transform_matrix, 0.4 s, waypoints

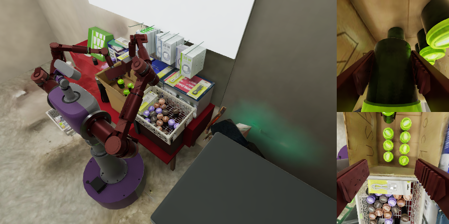R 486 98 317, 1 21 -98, 100 0 1, 60. L 476 277 111, -14 -63 -77, 98 -22 1, 42. Camera -185 -802 1137, 50 41 -76, 63 -77 0
right matrix: 0.001 1.000 0.006 0.486 0.978 -0.002 0.208 0.098 0.208 0.006 -0.978 0.317; gripper: 0.060
left matrix: 0.173 0.976 -0.135 0.476 0.747 -0.220 -0.627 0.277 -0.642 0.008 -0.767 0.111; gripper: 0.042

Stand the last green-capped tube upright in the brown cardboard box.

left matrix: 0.174 0.975 -0.140 0.473 0.750 -0.223 -0.623 0.279 -0.638 0.004 -0.770 0.040; gripper: 0.035
